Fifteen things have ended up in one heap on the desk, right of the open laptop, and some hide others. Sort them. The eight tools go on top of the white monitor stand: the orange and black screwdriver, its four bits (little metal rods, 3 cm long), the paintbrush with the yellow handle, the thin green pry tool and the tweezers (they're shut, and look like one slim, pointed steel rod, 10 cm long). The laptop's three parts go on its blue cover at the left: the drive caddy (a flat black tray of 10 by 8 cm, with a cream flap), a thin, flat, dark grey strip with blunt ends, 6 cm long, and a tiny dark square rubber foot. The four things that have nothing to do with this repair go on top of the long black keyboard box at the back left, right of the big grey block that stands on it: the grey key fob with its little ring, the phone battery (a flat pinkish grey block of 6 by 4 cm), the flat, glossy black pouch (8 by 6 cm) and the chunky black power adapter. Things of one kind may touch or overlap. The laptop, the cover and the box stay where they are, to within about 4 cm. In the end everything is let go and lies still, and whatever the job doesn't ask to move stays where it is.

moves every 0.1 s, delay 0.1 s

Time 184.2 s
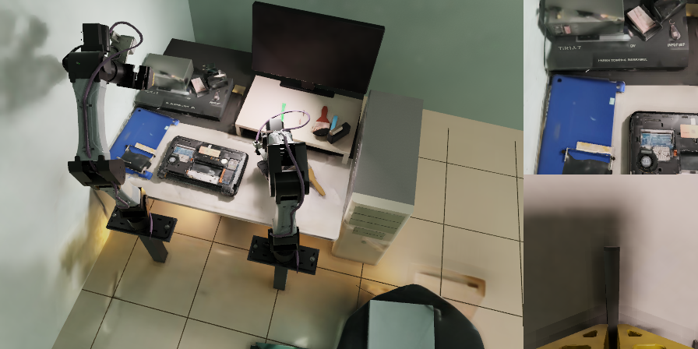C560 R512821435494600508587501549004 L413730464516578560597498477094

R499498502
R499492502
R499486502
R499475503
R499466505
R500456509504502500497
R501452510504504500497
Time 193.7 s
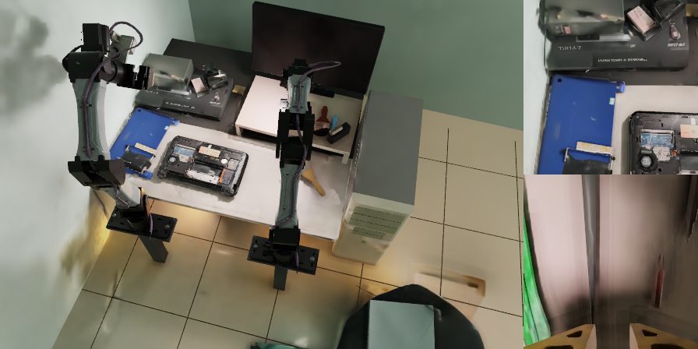C560 R530800475499600506600501493016 L413730464516578560597498477094

R506479467518475506527
R505483469518473506507
R503484470519472505500
R503482471520472505500
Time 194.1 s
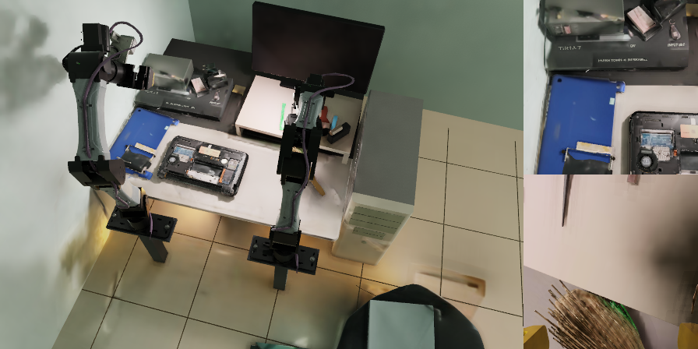C560 R535797458491598516599507512061 L413730464516578560597498477094

R502483470521472504500
R502485469522471504500
R501494470521472503500
R499499474520474502500
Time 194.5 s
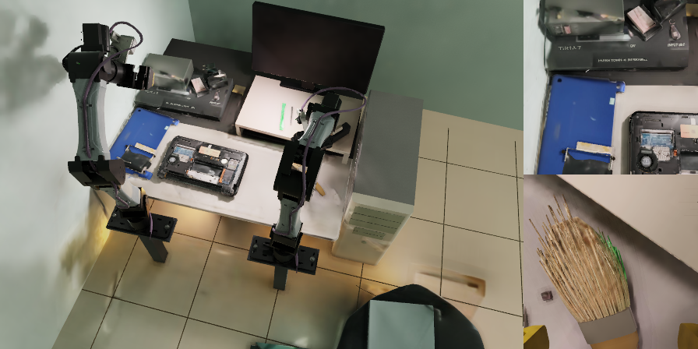C560 R539797446482595526594509533061 L413730464516578560597498477094

R495498485517478502500
R493501493515482501500
R493502499514486501500
R493504498512489501500
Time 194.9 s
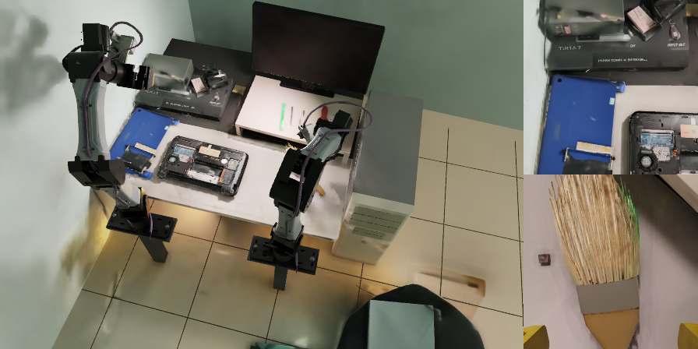C560 R541801439476592531587507549061 L413730464516578560597498477094

R495502499511491501500
R495497501511493500500
R495496503509494500500
R494496503508495501500
